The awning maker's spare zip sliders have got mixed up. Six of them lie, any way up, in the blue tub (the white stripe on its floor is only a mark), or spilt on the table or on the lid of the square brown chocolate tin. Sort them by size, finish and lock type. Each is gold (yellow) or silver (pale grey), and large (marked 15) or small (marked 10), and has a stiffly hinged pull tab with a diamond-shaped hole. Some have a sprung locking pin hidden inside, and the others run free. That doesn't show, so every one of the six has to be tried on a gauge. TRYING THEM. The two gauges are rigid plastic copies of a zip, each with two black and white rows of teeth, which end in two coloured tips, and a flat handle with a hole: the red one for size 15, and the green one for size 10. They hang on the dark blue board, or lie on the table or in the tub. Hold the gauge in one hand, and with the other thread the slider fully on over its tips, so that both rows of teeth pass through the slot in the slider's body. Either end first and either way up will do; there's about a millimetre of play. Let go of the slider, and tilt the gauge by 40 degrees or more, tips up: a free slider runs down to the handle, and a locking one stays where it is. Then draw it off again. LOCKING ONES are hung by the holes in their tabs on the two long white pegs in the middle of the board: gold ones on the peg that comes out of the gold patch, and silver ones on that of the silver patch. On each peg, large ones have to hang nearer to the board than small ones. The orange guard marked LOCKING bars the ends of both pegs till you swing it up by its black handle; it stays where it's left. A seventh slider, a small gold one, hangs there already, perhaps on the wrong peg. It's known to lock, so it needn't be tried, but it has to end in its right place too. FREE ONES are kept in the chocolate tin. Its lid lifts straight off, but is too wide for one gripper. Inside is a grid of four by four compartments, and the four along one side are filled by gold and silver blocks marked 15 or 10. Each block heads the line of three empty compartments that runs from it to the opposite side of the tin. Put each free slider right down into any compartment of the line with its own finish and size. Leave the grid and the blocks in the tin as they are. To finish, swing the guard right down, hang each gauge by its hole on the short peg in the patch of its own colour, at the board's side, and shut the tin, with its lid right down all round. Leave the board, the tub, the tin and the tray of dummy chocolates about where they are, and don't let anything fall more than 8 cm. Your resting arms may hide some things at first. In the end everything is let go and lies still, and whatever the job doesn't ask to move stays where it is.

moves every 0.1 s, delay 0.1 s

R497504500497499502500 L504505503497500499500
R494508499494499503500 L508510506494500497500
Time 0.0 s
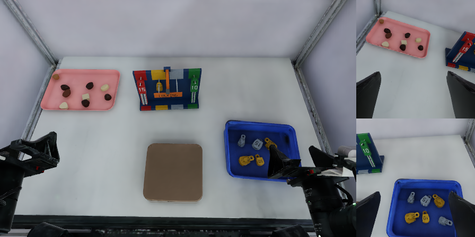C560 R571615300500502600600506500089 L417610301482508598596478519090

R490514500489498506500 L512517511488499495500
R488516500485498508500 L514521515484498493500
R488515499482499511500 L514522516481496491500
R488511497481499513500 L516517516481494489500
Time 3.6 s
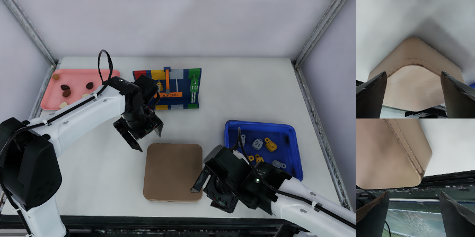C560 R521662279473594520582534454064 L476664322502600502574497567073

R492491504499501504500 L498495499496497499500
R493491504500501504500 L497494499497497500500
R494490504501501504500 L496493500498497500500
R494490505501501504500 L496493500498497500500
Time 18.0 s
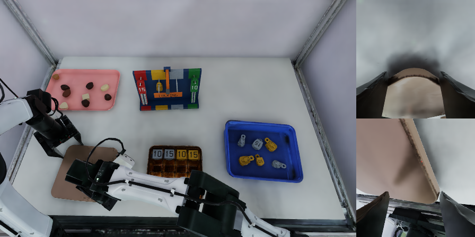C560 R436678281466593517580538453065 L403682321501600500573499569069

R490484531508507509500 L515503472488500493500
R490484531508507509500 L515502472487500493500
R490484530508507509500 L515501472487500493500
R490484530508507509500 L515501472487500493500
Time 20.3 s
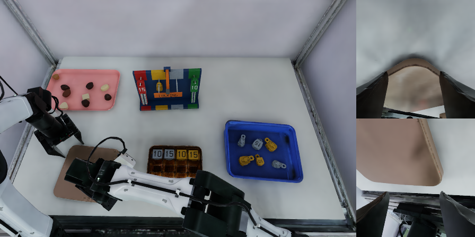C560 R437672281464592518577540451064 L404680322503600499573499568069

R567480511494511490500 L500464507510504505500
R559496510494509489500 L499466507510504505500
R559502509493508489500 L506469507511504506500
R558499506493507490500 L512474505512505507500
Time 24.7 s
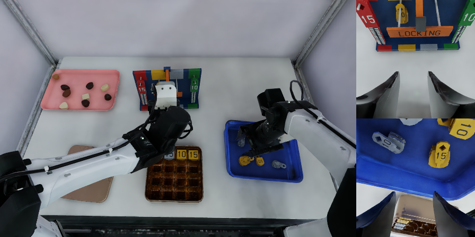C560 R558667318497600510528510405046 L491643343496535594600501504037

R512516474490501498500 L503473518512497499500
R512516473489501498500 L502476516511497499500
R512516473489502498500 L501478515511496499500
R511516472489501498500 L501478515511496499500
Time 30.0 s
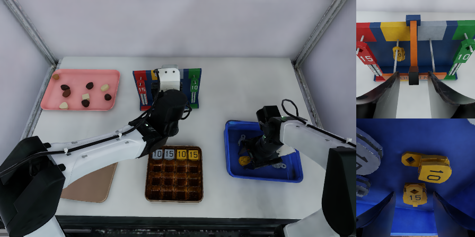C560 R562682312501600501527501404046 L493637357495522597600501505037

L501498500
hold
hold
hold
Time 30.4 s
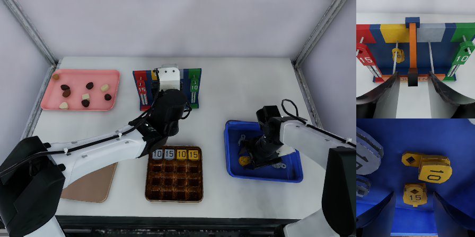C560 R562682312501600501527501404046 L493636357495521598600500505037

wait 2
L500501499500500500495
L500501499500500500495
L500501499500500500495
L500501499500500500495
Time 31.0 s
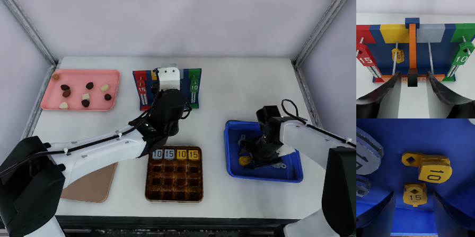C560 R562682312501600501527501404046 L493636357495521598600500505033

L500501499500500500495
L500501499500500500495
L500501499500500500495
L499502499499500501495
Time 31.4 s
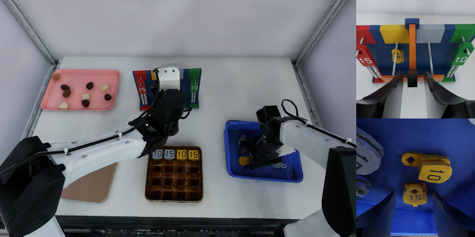C560 R562682312501600501527501404046 L493636357495521598600500505027

L499502499499500501495
L499502499499500501495
L499502499499500501495
L499502499499500501495
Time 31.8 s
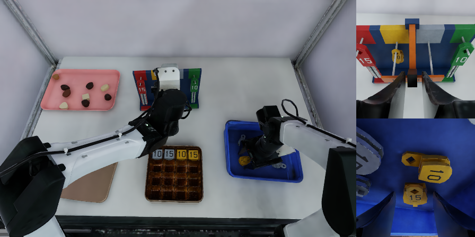C560 R562682312501600501527501404046 L493636357495521598600499505020

L500502499499500501495
L500502499499500501495
L500502499499500501495
L499502499499500500495
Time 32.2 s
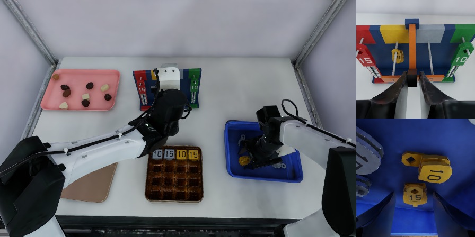C560 R562682312501600501527501404046 L493636357495521598600500505014

L500501499500500500495
hold
hold
hold
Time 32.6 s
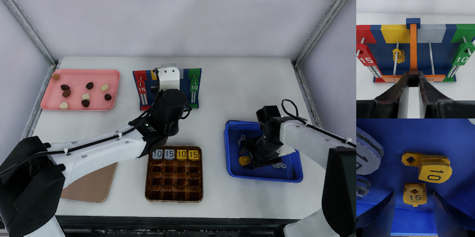C560 R562682312501600501527501404046 L493636357494521598600500506012

L500493500500501500495
L500484501500501500508
L500474504
L499464506
L499455511
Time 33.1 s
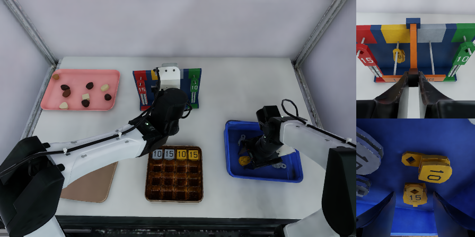C560 R562682312501600501527501404046 L493636357494522597600502506012

L498447515503500497500
L498441521505500496500
L498438525506499494500
L497442529506499494500
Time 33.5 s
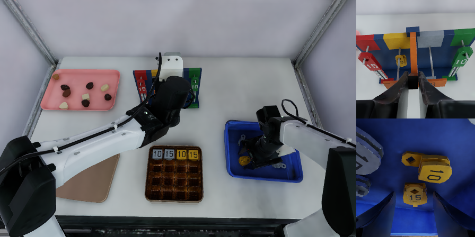C560 R562682312501600501527501404046 L493629360495526596600505504012

L496451531505499496500
L496465533503500498500
L497474533
L497482525
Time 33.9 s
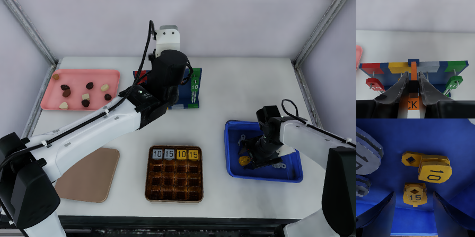C560 R562682312501600501527501404046 L492616368495523597600500505012

L497486525
L497490523
L497490526
L497492521
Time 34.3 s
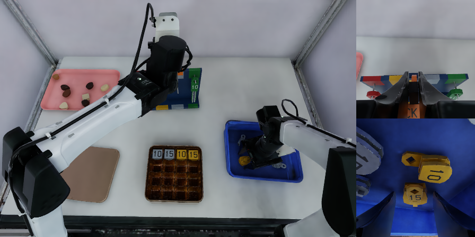C560 R562682312501600501527501404046 L492612374494522597600500506012

L498495518
L498496516
L498496517
L498497517
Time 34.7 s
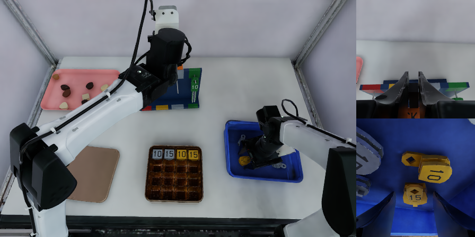C560 R562682312501600501527501404046 L492611378494522597600500506011

L498498516
L498498516
L498498516
L498499513
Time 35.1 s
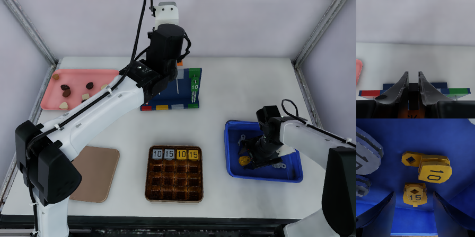C560 R562682312501600501527501404046 L492611381494522597600500506011

L498499510
L498499507
L498499507
L498499507
